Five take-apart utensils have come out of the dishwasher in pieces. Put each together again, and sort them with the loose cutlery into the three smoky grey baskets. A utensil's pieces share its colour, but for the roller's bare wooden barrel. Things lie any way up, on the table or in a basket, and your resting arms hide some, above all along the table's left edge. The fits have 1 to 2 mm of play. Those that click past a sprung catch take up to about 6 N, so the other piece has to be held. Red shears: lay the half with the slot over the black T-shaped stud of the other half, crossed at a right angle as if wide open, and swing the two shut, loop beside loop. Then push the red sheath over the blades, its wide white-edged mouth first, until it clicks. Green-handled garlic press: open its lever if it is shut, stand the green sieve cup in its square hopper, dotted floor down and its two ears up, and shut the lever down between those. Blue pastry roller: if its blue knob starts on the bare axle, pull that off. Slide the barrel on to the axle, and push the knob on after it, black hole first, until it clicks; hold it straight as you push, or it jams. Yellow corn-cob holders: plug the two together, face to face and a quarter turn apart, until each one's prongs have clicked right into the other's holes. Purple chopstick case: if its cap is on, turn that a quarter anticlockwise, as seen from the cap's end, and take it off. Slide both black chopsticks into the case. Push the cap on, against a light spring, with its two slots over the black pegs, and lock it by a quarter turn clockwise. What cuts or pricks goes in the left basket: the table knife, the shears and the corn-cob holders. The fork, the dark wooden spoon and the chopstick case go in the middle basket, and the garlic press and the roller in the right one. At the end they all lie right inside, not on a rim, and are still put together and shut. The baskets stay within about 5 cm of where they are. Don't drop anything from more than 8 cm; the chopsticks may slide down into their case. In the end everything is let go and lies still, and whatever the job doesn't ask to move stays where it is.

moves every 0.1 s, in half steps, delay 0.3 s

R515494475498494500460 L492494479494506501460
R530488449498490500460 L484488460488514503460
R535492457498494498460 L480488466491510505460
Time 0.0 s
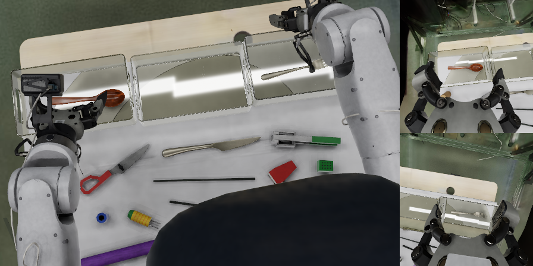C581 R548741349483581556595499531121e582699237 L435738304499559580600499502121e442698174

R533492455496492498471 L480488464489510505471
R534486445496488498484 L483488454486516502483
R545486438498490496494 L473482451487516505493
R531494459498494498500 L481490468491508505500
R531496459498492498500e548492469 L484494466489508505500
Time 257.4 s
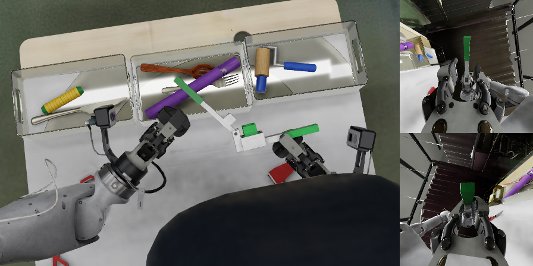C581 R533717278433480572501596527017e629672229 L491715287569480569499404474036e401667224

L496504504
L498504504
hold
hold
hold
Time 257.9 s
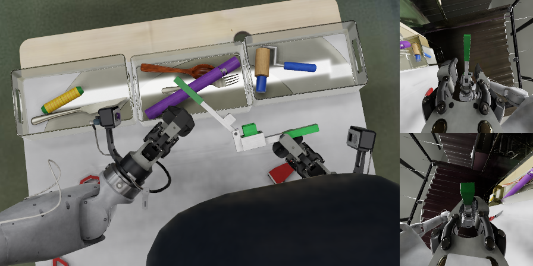C581 R533717278433480572501596527017e629672229 L492715288569480570499404474036e402669224

L509498511502498502500
L516494518
L516490518
L512494515
L511496513
L511494513e503510494
L507496509e499510488
L503498508
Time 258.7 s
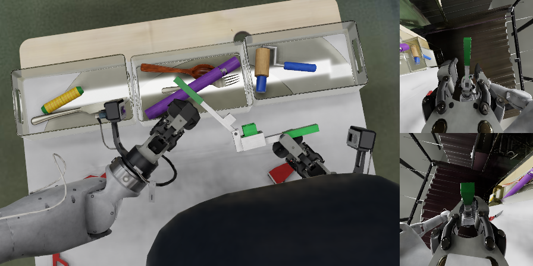C581 R533717278433480572501596527017e629672229 L495714291568480570499404473036e404669226

L505500509
L511496511
L507496509
L502498504502500500464
L500500502502500500464e499506492
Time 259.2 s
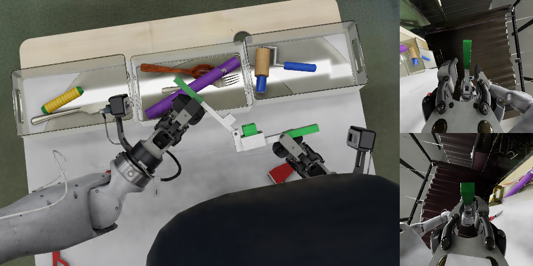C581 R533717278433480572501596527017e629672229 L498714293568480570499404473036e404671225

L502498502500500500477e499506492
L500500500500500500487
L500500500500500500487
L500500500500500500487
hold
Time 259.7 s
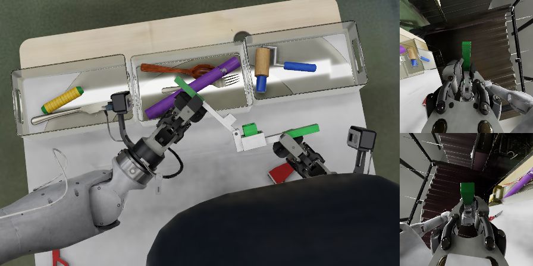C581 R534717279433480572501596527017e629671229 L498713294568480570499404473014e405671225

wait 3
R499498506500490498490 L504498504500506502490
R499496512499482494490 L509498507500514504490
R498490520501474492490 L515492514501522506490
R499488524503468490490 L520492516503526508490
R497486528503466490490 L522490517503528508490e506484523
R495488530503466490490 L522492517503528508490e508488519
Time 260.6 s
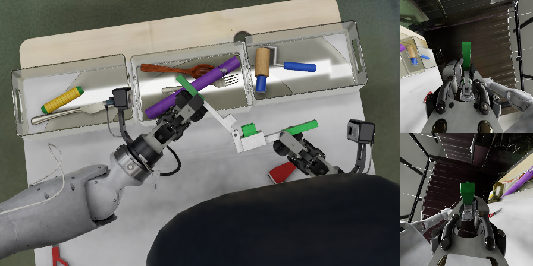C581 R533717281423485561501597526017e631667232 L500714295577483561499404474014e405669228

R493486529503466490490 L522490517503526508490
R493484529503466490490 L524490517501528508490
R491486527503466490490 L525490515501528508490
R489486529503466492490e489496523 L523492515503526508490e520502518
R485488529503466492490e485504525 L523494513503526508490e521510512
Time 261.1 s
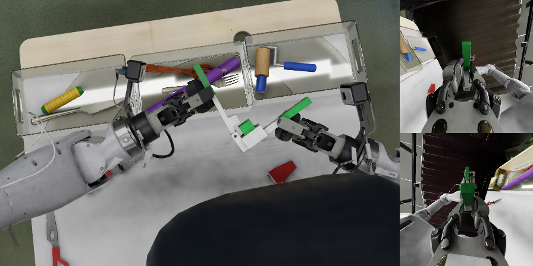C581 R531716286406493534502597526017e632661238 L505713297592489539500404474014e408665235

R485488531503468492490 L520494516501524506490
R481488526503468490490 L523494513501526506490
R481486528505468490490 L523492513501526508490
R479490524503466492490 L523496509501526508490e540516516
R479492524503468492490e462520536 L521498508501524506490e541522510
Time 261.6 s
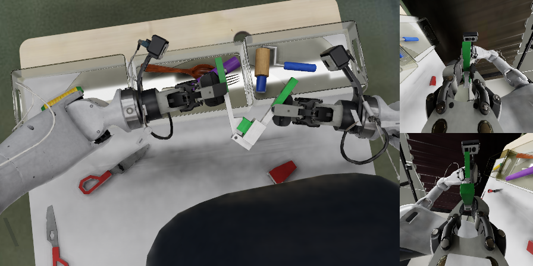C581 R528714291400500506502597526017e628660245 L511712298599495516500404473014e414665240

R484494518503482494490e474520517 L511496509502512502490
R488492517500488498490 L511496509502510504490
R487496509498484496490 L514500502500514504490
R484494514502484496490 L513496505502514504490e533514508
R487492513502486496490 L512496505502510504490e530514503
